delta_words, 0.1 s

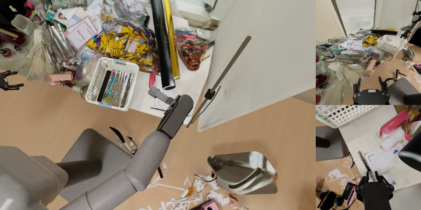R 53 1032 223, -13 98 14, 63 -2 78, 23. L -693 914 351, 69 57 45, 55 -1 -84, 70. Camera 1064, 0 97 23, 100 1 0

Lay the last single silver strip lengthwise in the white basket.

R right 2 down 1 near 3 tipnear 2 ccw 9 tipright 2 close 1
